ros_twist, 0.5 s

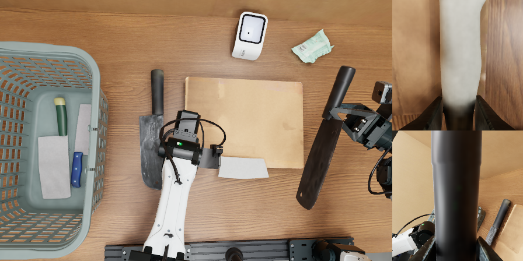R 391 -141 315, 45 89 -2, 46 -25 -86, 31. L 289 156 61, -5 -17 -98, -100 6 4, 25. Camera 296 205 851, 9 -9 -99, -1 -100 9

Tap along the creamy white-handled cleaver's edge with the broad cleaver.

right_twist: {linear: {x: 0.000, y: -0.001, z: -0.001}, angular: {x: 0.00, y: -0.01, z: 0.00}}
right_gripper: {position: 0.000}
left_twist: {linear: {x: -0.004, y: 0.003, z: 0.070}, angular: {x: 0.00, y: 0.00, z: 0.01}}
left_gripper: {position: 0.000}
